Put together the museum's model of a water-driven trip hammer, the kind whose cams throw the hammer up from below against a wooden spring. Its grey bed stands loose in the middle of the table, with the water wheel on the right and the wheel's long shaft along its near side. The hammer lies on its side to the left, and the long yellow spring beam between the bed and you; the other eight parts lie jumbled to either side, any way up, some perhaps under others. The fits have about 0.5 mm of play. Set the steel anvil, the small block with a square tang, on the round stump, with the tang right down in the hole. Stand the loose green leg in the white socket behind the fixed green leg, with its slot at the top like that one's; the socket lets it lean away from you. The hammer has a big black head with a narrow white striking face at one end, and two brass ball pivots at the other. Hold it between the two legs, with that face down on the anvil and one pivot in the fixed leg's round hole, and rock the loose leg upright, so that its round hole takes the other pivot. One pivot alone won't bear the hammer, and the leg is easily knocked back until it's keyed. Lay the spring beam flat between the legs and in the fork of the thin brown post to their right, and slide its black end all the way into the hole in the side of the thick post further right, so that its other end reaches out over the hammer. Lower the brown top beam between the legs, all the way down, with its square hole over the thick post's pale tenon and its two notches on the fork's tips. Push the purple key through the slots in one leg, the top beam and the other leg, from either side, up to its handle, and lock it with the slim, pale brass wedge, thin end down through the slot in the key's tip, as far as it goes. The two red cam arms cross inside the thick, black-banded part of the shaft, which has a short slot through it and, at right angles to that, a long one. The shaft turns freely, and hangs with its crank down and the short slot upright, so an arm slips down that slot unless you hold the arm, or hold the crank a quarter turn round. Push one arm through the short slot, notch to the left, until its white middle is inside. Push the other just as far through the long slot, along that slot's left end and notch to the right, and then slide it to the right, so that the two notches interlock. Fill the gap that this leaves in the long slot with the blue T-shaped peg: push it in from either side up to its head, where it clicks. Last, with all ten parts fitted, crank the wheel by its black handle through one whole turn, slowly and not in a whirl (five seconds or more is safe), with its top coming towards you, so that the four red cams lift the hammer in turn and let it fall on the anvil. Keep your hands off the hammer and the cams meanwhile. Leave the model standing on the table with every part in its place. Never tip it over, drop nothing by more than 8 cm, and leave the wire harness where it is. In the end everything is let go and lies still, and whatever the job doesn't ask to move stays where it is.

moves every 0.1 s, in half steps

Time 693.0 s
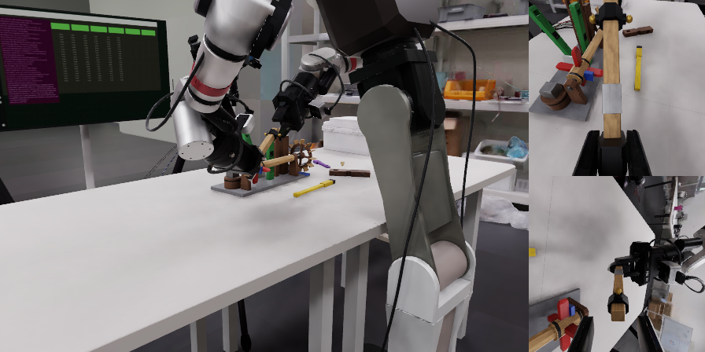C514 R508535524457556429470417453041e591474587 L492557495542551575587501450024e492477414

R504484514523504478500
R499490508523506478500
R497490505527506478500
R499494506523506480500e465482508
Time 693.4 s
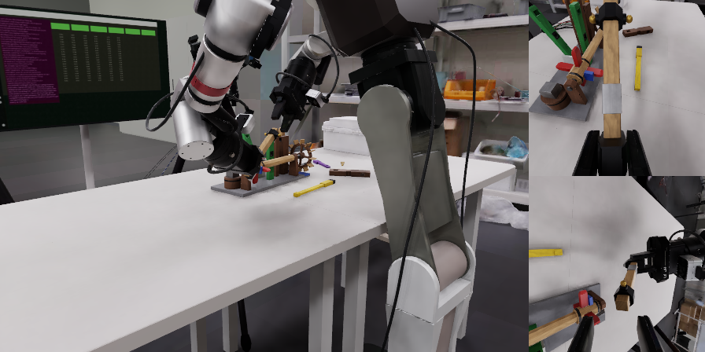C514 R509534527465574442453433443041e582464593 L492557495542551575587501450024e492477414

R491490509530508475500e451488498
R492490515541518461500
R483484519545522463493
R483486523545524465493
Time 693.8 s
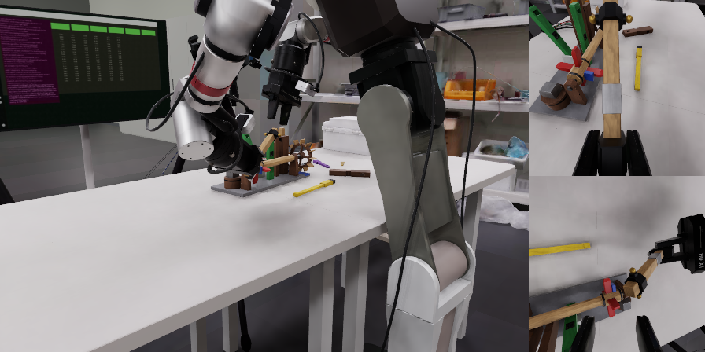C514 R507532531482594471430467437037e566460590 L492557495542551575587501450024e492477414

R483492531545530465495
R477490534543534467500
R476492540540540471500
R473494547537546476500e422460452
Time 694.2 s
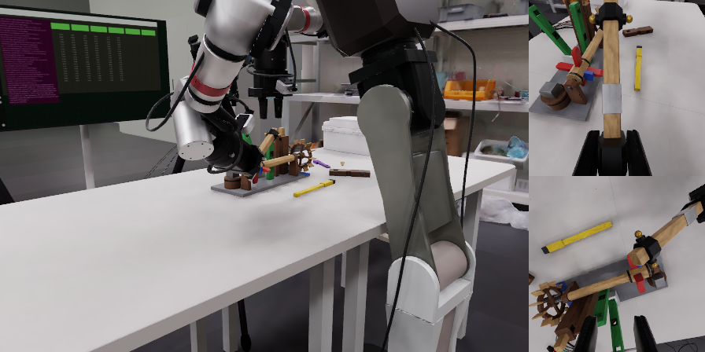C514 R503531540502600503410503456034e549456581 L492557495542551575587501450024e491477415

R468498556528556485500e446460468 L469500537
R462498565522560497500 L438498572
R465504564503562506500 L424492597499502504490
R465506560488562514500 L430494594493504507490
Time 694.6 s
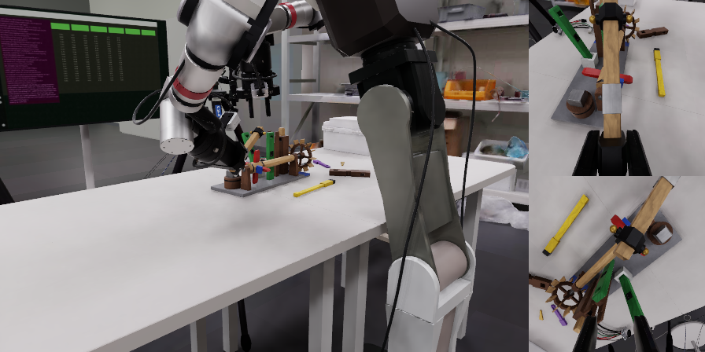C514 R496531552506599509400506498034e544452579 L481557509542553574587500450024e482479424

R470512557475558520500e541490544 L437494591475512522490
R471514549467554523500e552494549 L445496586457518535490
R475516548463550524500 L463490575453526538490
R478518540457546525500 L475492563447530539490
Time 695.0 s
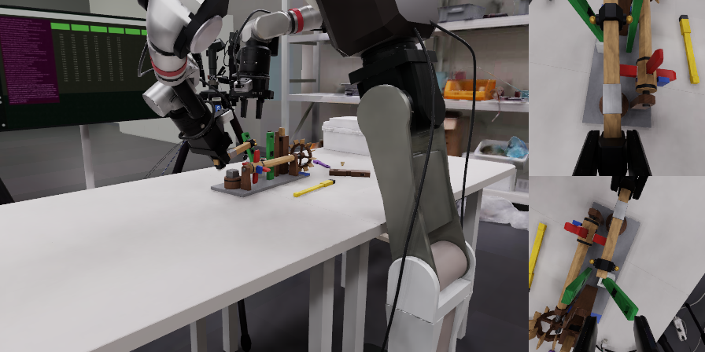C514 R489533562488598485407494536034e555453588 L471557523535581547580500440024e464475438

R483524533453542524500 L501498557468522525490
R484526529451540522500 L525502555494510511490
R491532522450536520500 L536514535
R493534517452534520500 L531512532
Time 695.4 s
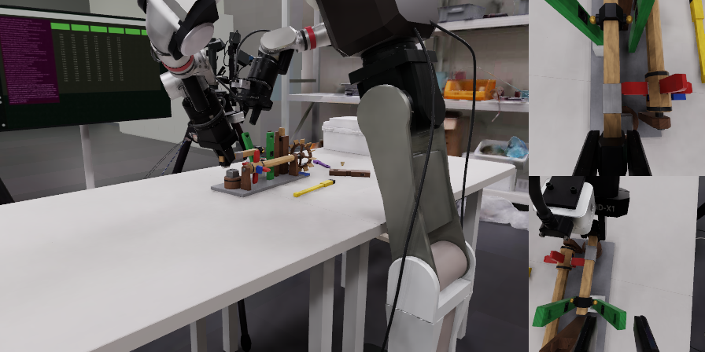C514 R486538567465584459420497560034e567462590 L475558533531587537576501435024e460475451

R499524508471520511500 L517506520
R502510500490508502500 L507502507
R497498496
hold
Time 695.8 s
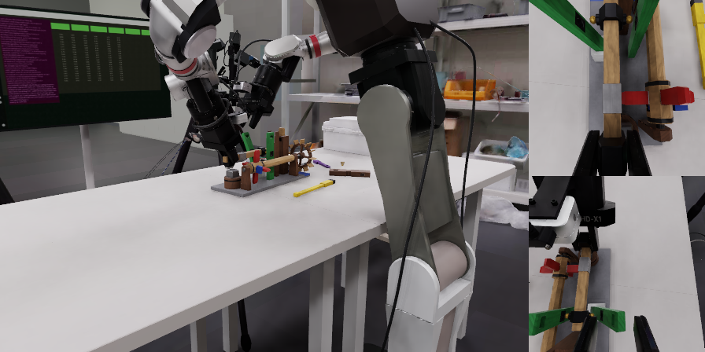C514 R486540568460580454424500565034e570466589 L476559534531587537576501435024e461476453

hold
L500500500
L504500499
L504502497
L506502497
L505500495
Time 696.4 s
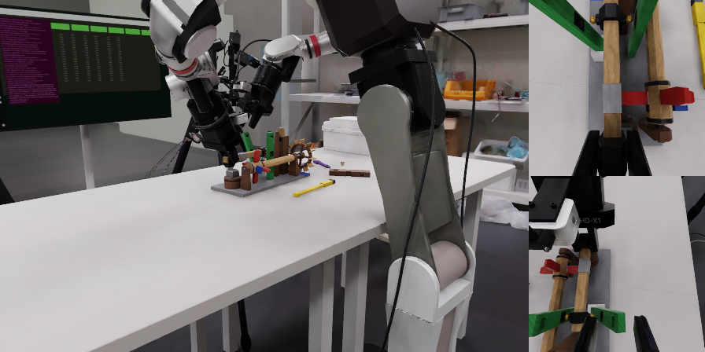C514 R486540568460580454424500565034e570466589 L477559534531587538576501435024e461476452

L507500495
L505500495
L503500495
L503500495
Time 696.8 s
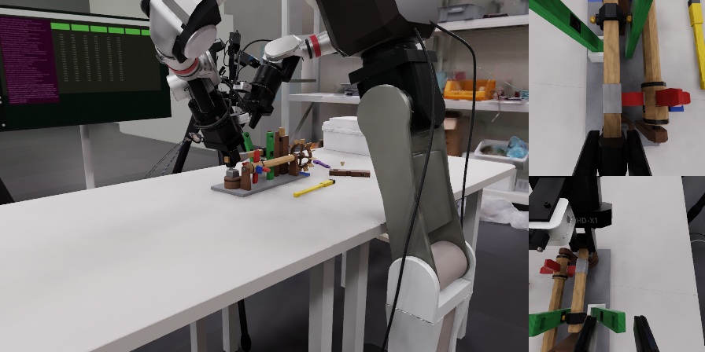C514 R486540568460580454424500565034e570466589 L478559533531587538576501435024e461476452

L503502495
L505500495
L507500495
L507500495
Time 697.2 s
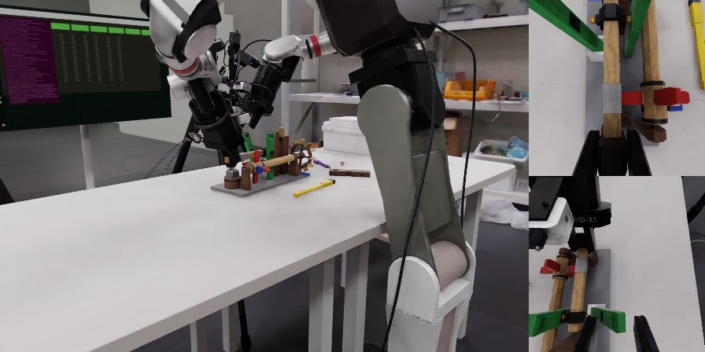C514 R486540568460580454424500565034e570466589 L478559533531587538576501435024e461476451

L507500495
L506500497
hold
hold
R500522498
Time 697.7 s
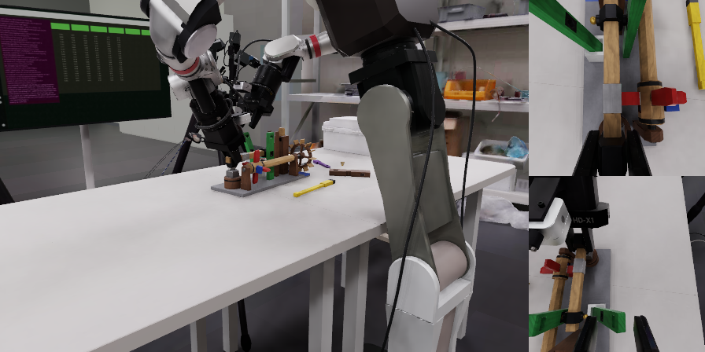C514 R486541568460580454424500565034e570467588 L479559532531587538576501435024e461476451

R500544498
R507540491
R512522488
R518504483500498500490
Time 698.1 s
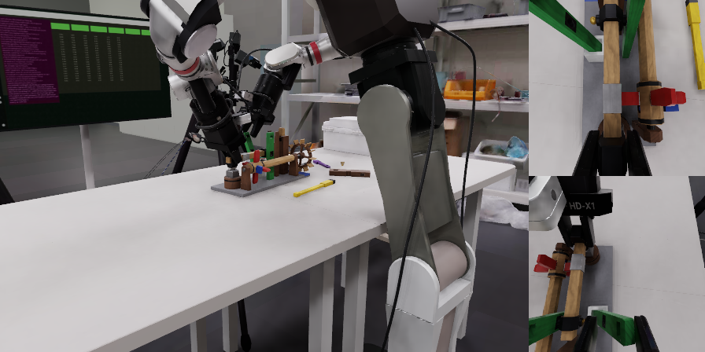C514 R487547565461579454424500565032e570470586 L479559532531587538576501435024e461476451

R520494485500498498490
R520490485502500500488
R522492484502500500493
R517496489
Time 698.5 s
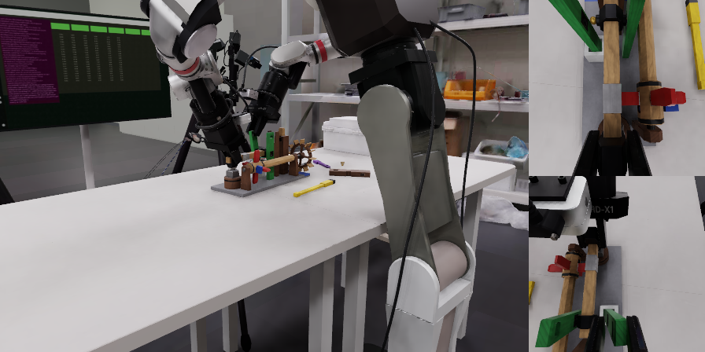C514 R491545562461580454424501565019e574469588 L479559532531587538576501435024e461476451

R506500497
hold
hold
R502500500
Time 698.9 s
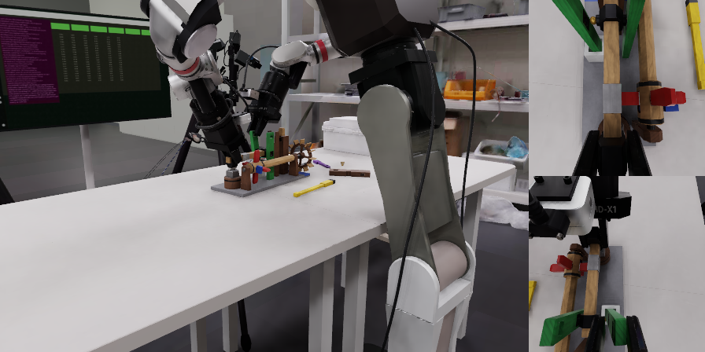C514 R491545562461580454424501565019e574469589 L479559532531587538576501435024e461476451

R504500497
R504500497
R504500497
R504498497
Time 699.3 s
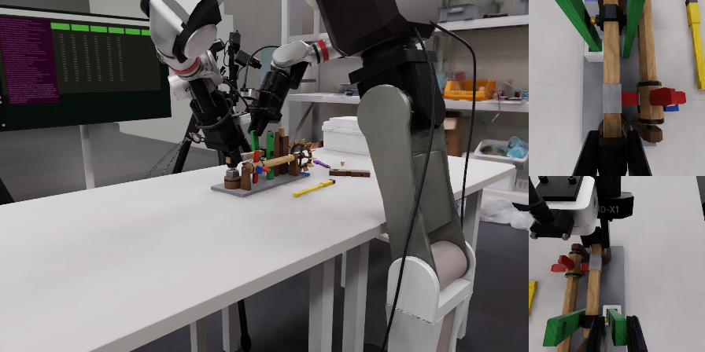C514 R492545561461580454424501565019e575469589 L479559532531587538576501435024e461476451

R505498495
R504500497
R504500497
R504500497
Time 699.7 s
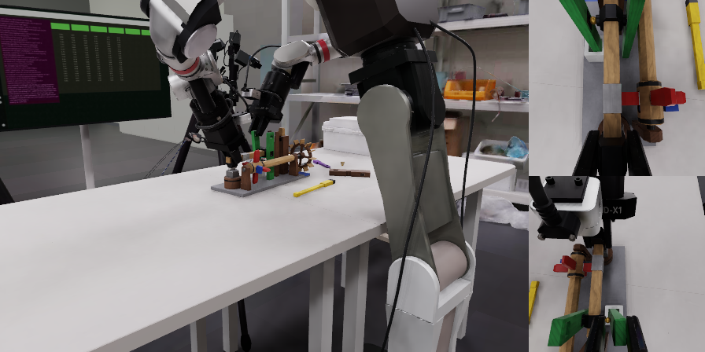C514 R493545561461580454424501565019e576469589 L479559532531587538576501435024e461476451

R506500497
R506500497
R504500497
R504500497
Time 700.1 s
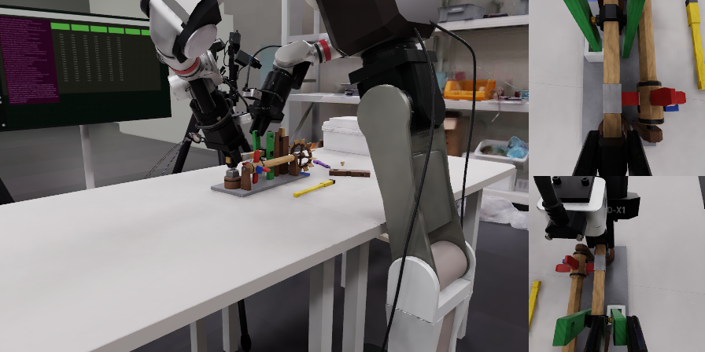C514 R494545560461580454424501565019e576469589 L479559532531587538576501435024e461476451

R504500497
R504500497
R504500497
R506500497
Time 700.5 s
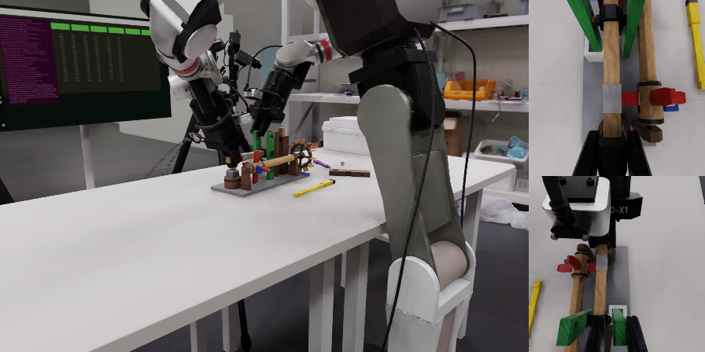C514 R494545560461580454424501565019e577469590 L479559532531587538576501435024e461476451

R506498497
R506498497
R504500497
hold
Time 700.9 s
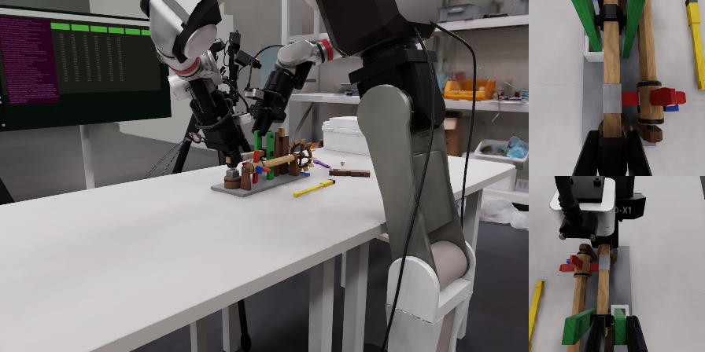C514 R495545559461580454424501565019e578468590 L479559532531587538576501435024e461476451

hold
hold
hold
L500500500500500500514
L500502500500500500511
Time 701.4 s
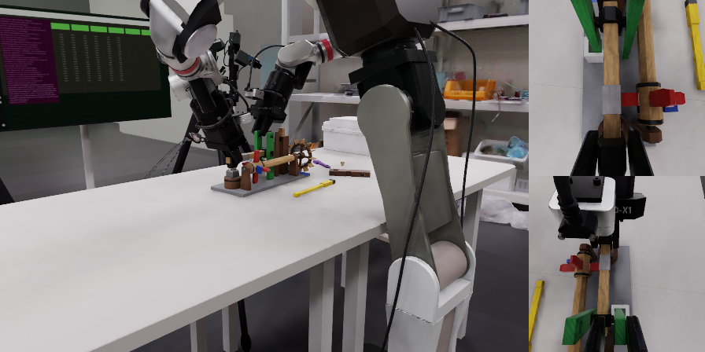C514 R495545559461580454424500565019e578468590 L479559532532587538576501435030e461476450

L498502500500500500507
hold
R498500500500500500505 L491476491
R496500503500500500505 L483452482
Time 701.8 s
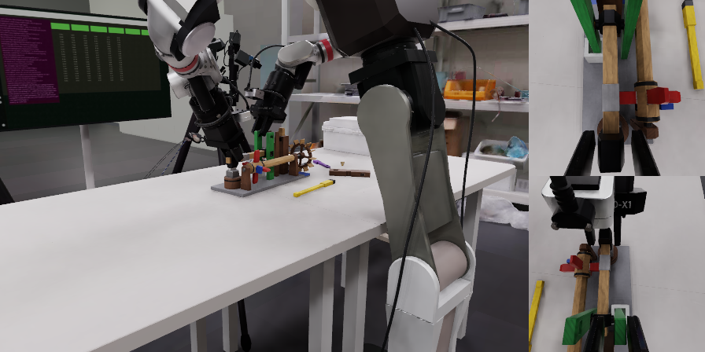C514 R495545559461580454424500565021e578468590 L478556531532587538576501435034e460474449

R501474506 L484440478
R507446507 L493438479
R520442513504490510500 L541452490497500505506
R537454515506480515500 L585464499491500507506
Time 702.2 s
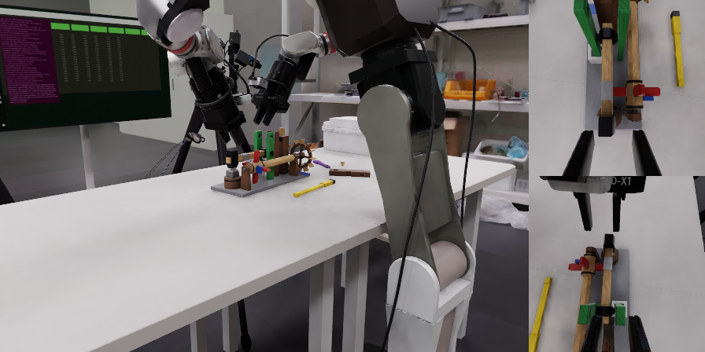C514 R498536561461579453421496561023e583464594 L482545528529589536577501436038e457470445

R559480517510468523512 L615484500489502508500
R570496517515456530512 L612496505491502509500
R576506519519452529517 L614516502491502507500
R570504517523450529511 L610528503491502507500e563566543
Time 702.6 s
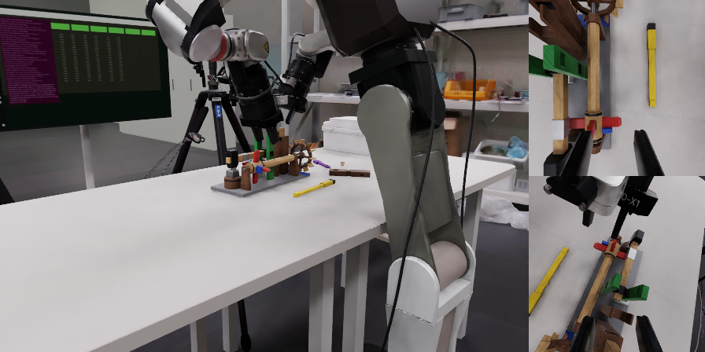C514 R512535564460577450409472530041e596462595 L504546528523593529577501436039e465480452

R570506517526450524506 L604546502491502505500e569562542
R570508517528448522500 L597558501491500505500
R568512520531446517500 L583576497489500506500
R568516518533446515500 L577586498491502505500
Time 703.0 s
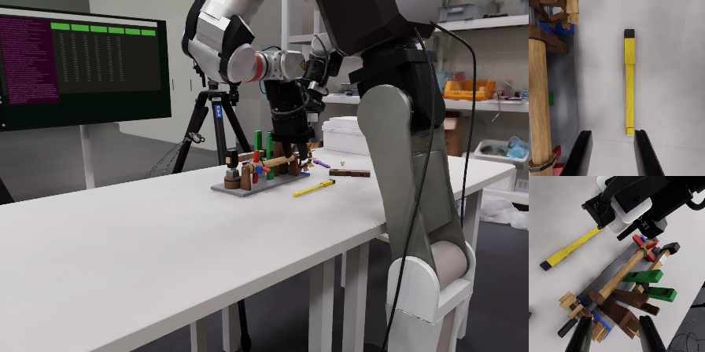C514 R526537568467582453411456485044e605458596 L523559529519596523576500435039e479490460

R565518516534444509500e526488500 L556588497495500505500
R567522516533444505500e522490499 L544582497496500503500
R561524517533444501500 L519548495
R565528516534444495500 L508514497
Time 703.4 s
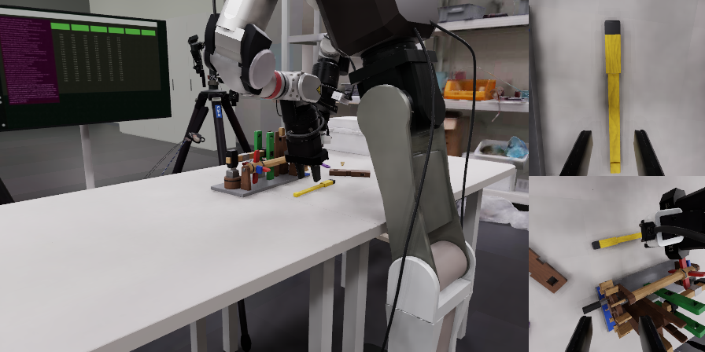C514 R541543572483592464428463441044e608456596 L530571529517596521576500436039e487494463

R561530515533442491500
R559534517530442487500
R559544517527444482500 Le489496510
R561552517527444478500 Le487494510
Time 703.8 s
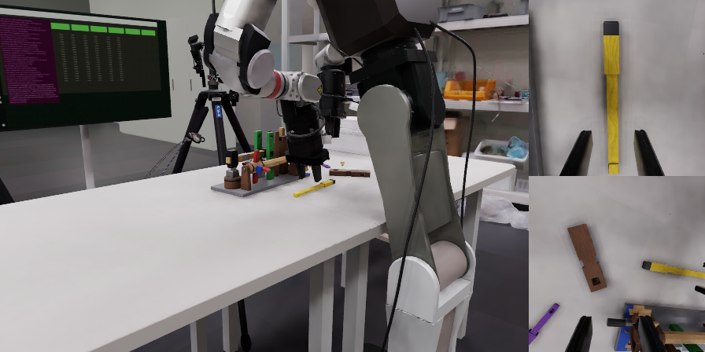C514 R554551575505598483457487411044e606456596 L531571529517596521577500436039e487494463

R555560516523452476500 L496502501
R551564514519460477500
R528538508510478488500
R506510501502494498500
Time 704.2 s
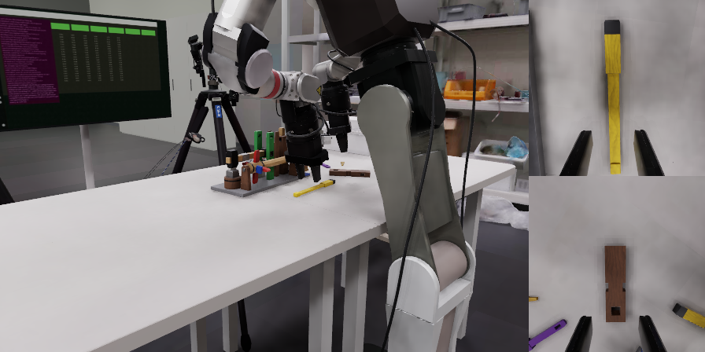C514 R562561577519598496478500403044e601462595 L530572529517596521576500435039e486493464

R496498503
hold
hold
hold
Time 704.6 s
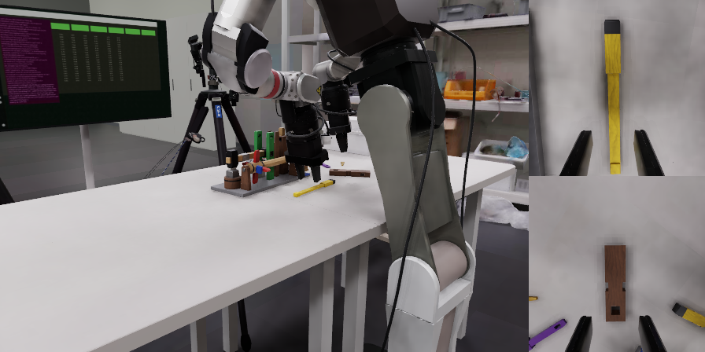C514 R562561578519598495478500403044e601462595 L530572529517596521576500435039e486493464

L500510500500500500486
L502522500500500500486
L504528499500500500492
L504528499
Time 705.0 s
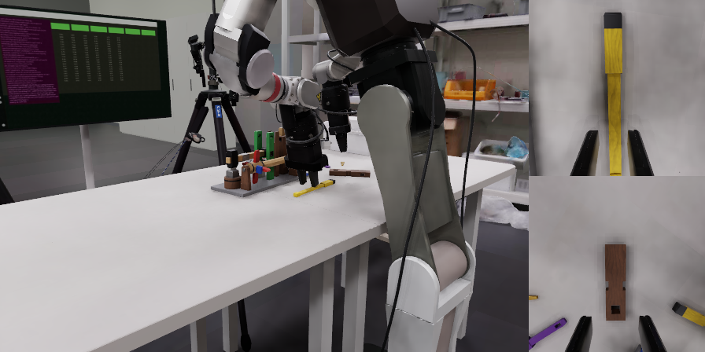C514 R562560578519598496478500402044e601462595 L530576529517596521577500436026e487494465

L502522498
L502516498
L502508500
L502504500
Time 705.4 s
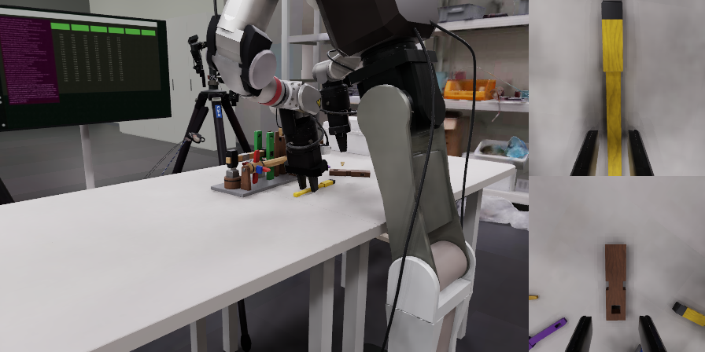C514 R562560578519598496478500402044e601462595 L530579529517596521577500436026e488494465

L502500500500500498480
L502500500500500498480
L502500502500500500490
L500500502500500500493
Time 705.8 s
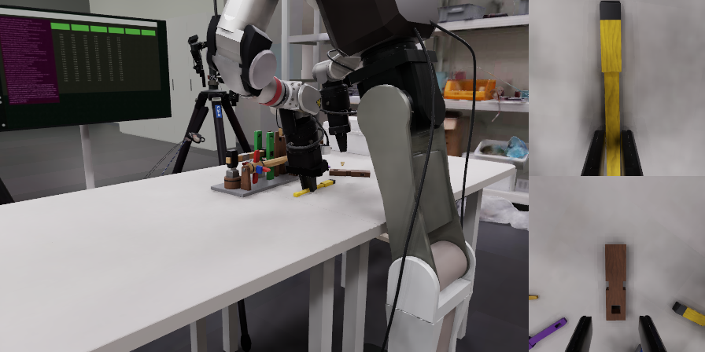C514 R562560578519598496478500402044e601462595 L531579529518596520577500436013e488494465

L500500500500500500493
L500500500500500500494
L500488500
L500474500
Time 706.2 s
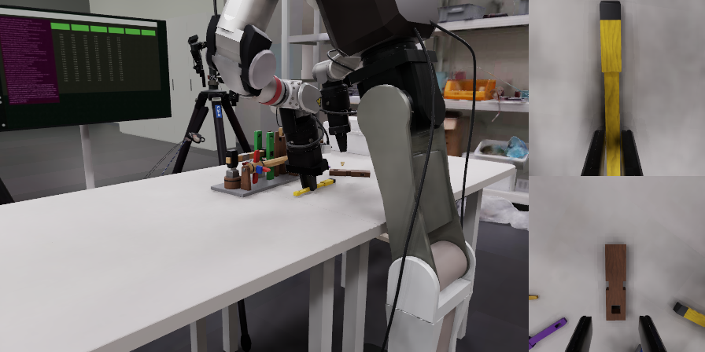C514 R562560578519598496478500402044e601462595 L531577528518596520576500436013e487494465

L500452500
L500434502e471490498
L501456504e480492503
L500486502
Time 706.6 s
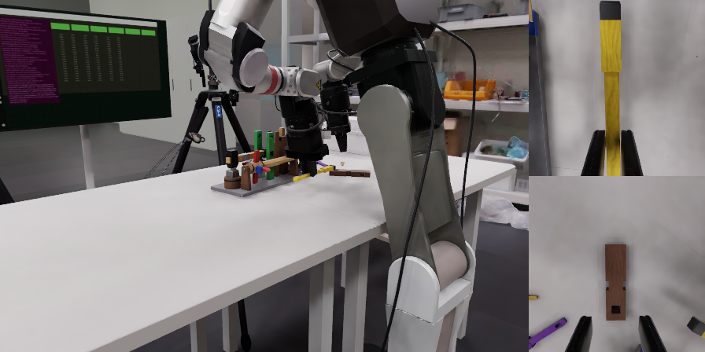C514 R562560578519598496478500402044e601462595 L530568529518596521577500436013e484493465

hold
hold
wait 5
L488456504
L475412510
